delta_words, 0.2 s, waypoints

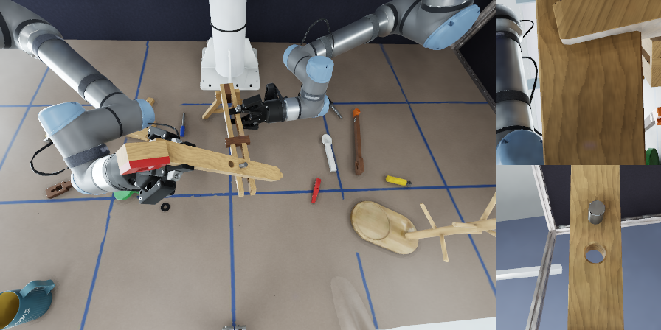R -81 287 142, 82 -57 -9, -1 -17 99, 31. L -24 553 425, -98 -2 -21, 0 99 -10, 45. Camera 703, 4 91 41, 100 -5 0

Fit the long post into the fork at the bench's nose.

R right 74 down 72 near 11 tipnear 11 ccw 5 tipleft 18 close 31 L right 0 tipaway 0 close 40
